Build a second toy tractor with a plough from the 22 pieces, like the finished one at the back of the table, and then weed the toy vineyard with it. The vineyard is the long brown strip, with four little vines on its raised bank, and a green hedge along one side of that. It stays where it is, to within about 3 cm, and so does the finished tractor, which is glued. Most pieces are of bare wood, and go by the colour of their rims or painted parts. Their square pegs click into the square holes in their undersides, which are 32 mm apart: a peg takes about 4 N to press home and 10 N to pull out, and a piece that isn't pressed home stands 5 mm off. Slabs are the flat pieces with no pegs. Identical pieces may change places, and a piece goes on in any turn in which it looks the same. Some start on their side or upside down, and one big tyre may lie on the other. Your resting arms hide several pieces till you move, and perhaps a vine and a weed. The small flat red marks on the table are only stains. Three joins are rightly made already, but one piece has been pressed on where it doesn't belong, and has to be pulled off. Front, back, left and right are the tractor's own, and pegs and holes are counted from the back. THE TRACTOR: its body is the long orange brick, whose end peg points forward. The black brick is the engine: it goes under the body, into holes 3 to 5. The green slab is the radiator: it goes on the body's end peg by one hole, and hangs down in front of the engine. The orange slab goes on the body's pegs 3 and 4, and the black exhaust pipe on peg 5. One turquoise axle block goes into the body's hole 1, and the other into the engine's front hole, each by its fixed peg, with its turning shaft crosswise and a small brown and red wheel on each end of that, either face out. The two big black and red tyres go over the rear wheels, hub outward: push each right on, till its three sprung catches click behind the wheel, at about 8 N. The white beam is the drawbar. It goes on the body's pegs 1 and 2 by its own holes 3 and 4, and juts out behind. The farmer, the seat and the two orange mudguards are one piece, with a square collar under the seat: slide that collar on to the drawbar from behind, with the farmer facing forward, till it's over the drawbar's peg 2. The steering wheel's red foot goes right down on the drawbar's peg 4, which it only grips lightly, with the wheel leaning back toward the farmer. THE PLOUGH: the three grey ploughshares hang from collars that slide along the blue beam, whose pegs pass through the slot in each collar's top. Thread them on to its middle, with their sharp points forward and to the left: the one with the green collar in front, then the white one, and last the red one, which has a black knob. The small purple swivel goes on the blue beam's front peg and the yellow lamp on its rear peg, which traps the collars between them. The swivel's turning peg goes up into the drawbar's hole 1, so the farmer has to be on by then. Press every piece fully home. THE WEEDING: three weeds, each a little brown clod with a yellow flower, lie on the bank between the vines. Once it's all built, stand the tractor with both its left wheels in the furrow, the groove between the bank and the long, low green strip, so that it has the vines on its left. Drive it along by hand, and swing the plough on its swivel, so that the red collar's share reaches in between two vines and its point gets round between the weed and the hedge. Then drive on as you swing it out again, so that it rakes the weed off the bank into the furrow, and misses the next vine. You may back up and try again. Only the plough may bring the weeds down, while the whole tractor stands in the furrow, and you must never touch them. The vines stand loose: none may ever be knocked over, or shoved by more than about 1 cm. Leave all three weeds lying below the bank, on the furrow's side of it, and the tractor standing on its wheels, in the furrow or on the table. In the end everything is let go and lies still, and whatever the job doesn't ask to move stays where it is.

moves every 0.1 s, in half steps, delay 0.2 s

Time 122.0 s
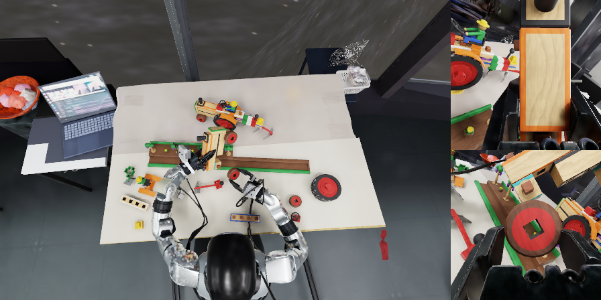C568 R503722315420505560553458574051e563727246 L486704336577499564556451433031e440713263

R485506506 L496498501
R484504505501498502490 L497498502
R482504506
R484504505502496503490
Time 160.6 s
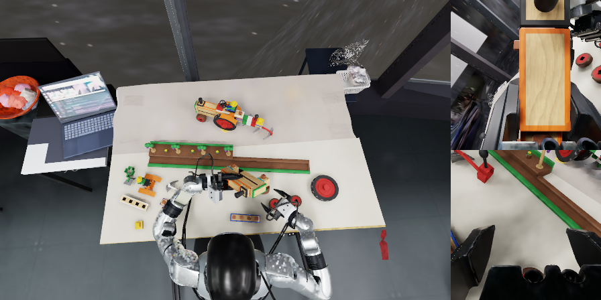C568 R539733295439544566568486572073e575714217 L514701300599509506497575434031e441714263

R548530480473508487500 L509526479536514519490
R546532482476506488500 L505530479533516518490
R546534482475506486500 L504532478533516518490
R544534483476506488500 L500532480530518518490
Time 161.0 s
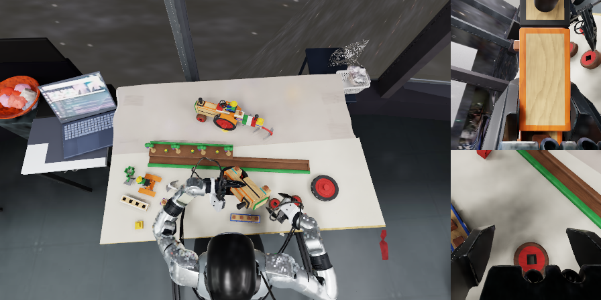C568 R544737291443556560567490574073e578710217 L515705294598522497479587455031e441713264

R540532483479506488500 L498530484526514516490
R535528487483506490500 L499524488521512512490
R531526488487504492500 L498520494514508509490
R529524489487504492500 L499516496509506506490
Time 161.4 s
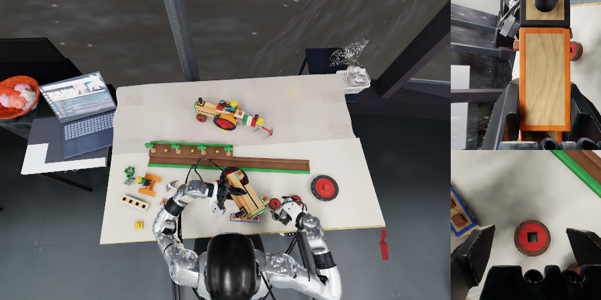C568 R549742288446566552567496574073e579707218 L515711289593535491464590476031e441713265

R526520491490504493500 L499514498505504504490e507506500
R526518491490504493500 L499512498505504504490
R526518491490504493500 L498510501506504501490
R526518491491504491500 L497510502505502504490
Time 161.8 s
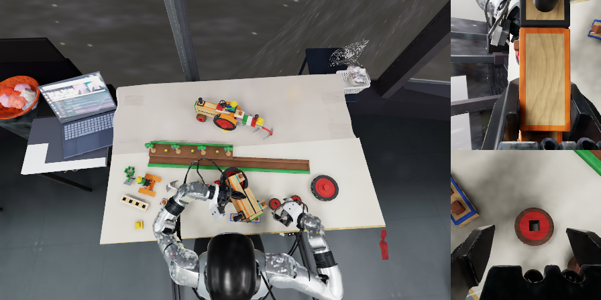C568 R551745287447570548566499575073e580706219 L515714287590542488457589486031e442712265

R523516494493504493500 L500506503
R519510496496504495500 L502502503
R518508497496504495500 L502498503
R517504500498504497500 L504496505
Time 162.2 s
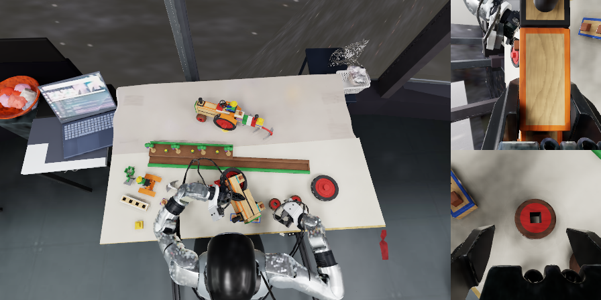C568 R552747286448572546566500575073e580706219 L514717286588546487453588491031e442713265

R517504500498504497500 L504496505496498495490
R517504500498504497500 L504496505496498495490
R513502501 L504496505496498495490
R510500500 L504494505496498495490
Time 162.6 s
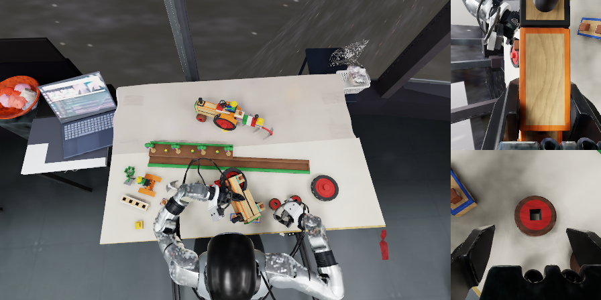C568 R552748285449573545567501575073e580706219 L514717286588546487453588492031e442713265

R506500501 L504496502
L504498502
L503498500
hold
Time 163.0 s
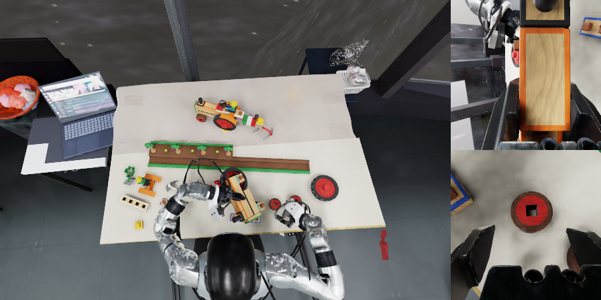C568 R554748285450574545567500574073e580706219 L514717287589545487454588490031e442713265

hold
hold
R491512509
R485522513
R482530513
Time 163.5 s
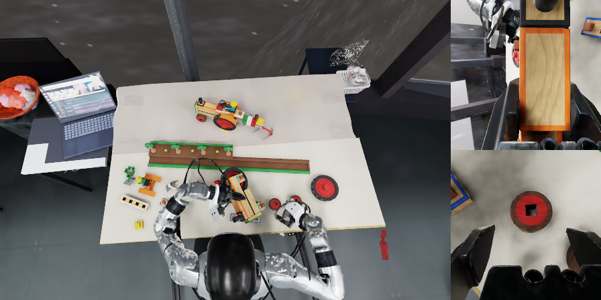C568 R554748286450574545567500574073e580706219 L514716287589544487454588490031e442713265

R484530509
R488520504
R490516503
R491516504
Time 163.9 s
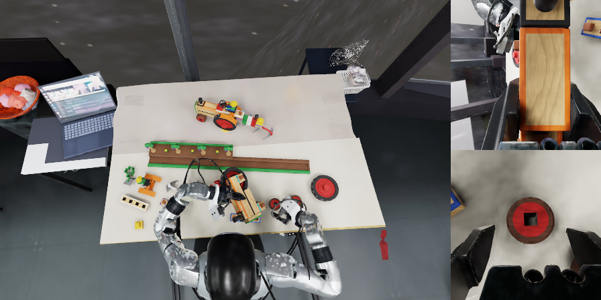C568 R551752288450574546567500574073e580708222 L514716287589544487454588490031e442713265

R490516507
R489516505
R489514505
R491512504
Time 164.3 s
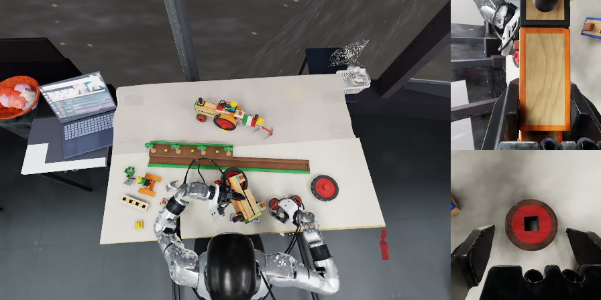C568 R550754289450574545567500574073e579710223 L514716287589544487454588490031e442713265

R494508502497500500465
R496506501497500500465
R497502500497500500479
R496502498500500500488
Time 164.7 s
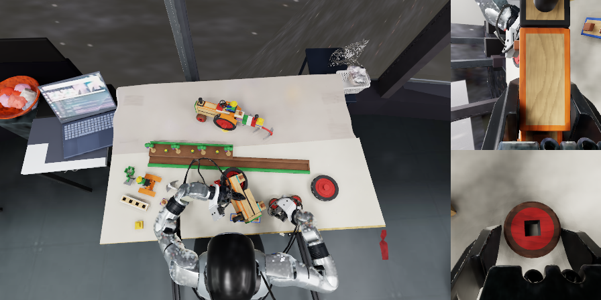C568 R549756290450574545567500574055e579711224 L514716287589544487454588490031e442713265

R496502498500500500488
R497502500500500500488
R496502498
R496502498
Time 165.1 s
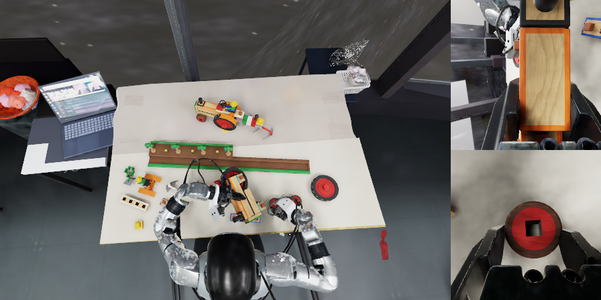C568 R549756290451574545567500574051e579711225 L514716287589544487454588490031e442713265

R496502498
hold
hold
hold
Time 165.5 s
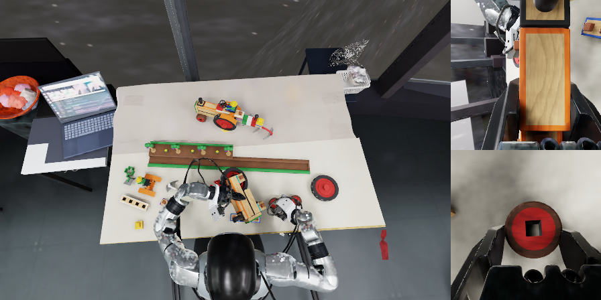C568 R549756290451574545567500574051e579711225 L514716287589544487454588490031e442713265

R499482498
R499460498
R515436507496504515490 L497506507506494505490
R528424514494506526490 L495514511510490510490
R532436516494508526490 L495516514514490512490
R533436525496512528490 L507524517509490513490
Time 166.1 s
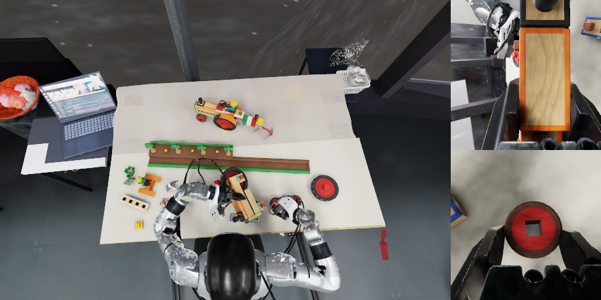C568 R550750290448574543568504574051e580709225 L514717287588545488454588491031e442713265

R532430531498512531490 L521532522507488513490
R533432533500512530490 L525534521505488514490
R531440532502514533490 L533542525509488513490
R526446533503514535490 L540544528511486512490
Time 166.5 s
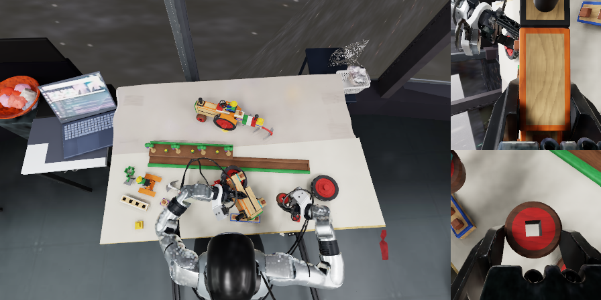C568 R555739294439566544570518569051e582706228 L516721290586551495448585492031e444714266

R521456529504512529490 L535540524510488510490
R511476522506512528490 L529534523515488504490
R503490518507510527490 L525530521518488501490
R499494518510508527490 L526526518519490499490
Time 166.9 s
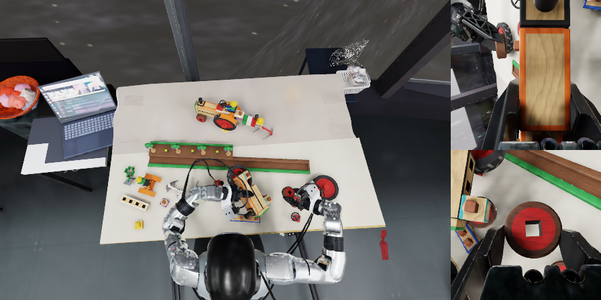C568 R559733298432555548570531564051e582706231 L523727293583555503445583493031e449717267

R499492516509506519490 L517520513514492499490
R497498510505504511490 L509512509512496499490
R495502506505502506490 L504508505507496500490
R492504506505500504490 L503504500
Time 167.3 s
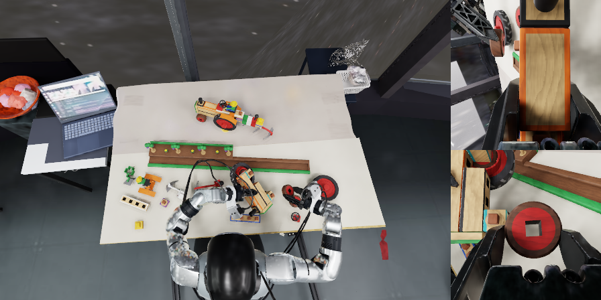C568 R559733300428544553569539561051e580710232 L527730296584554512446584498031e452719266

R492504506505500504490 L502504499
R493504507
R493506507 L503502500504500499490
R497502507
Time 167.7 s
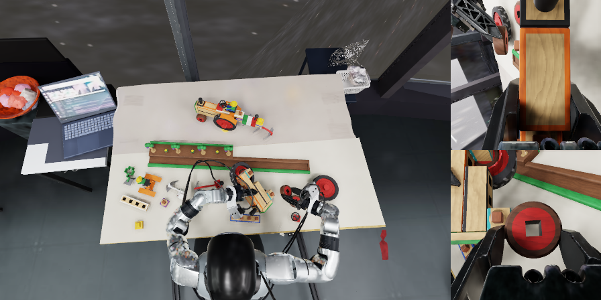C568 R557735300427542553568540561051e579712232 L527731296584553514446584499031e452720265

R502496506
R504492505
R502492506
R502492506
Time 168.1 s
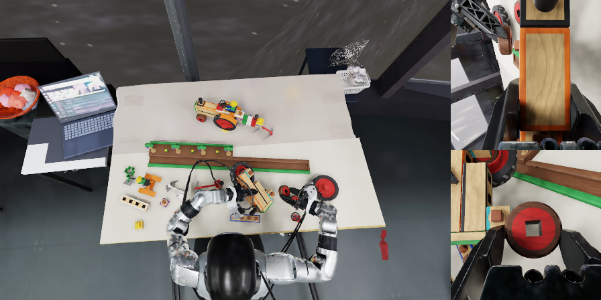C568 R556737300426542553568540561051e579713232 L527731296584553515447585500031e452720265

R502492506
R502492503
R502494503
R502494503
hold
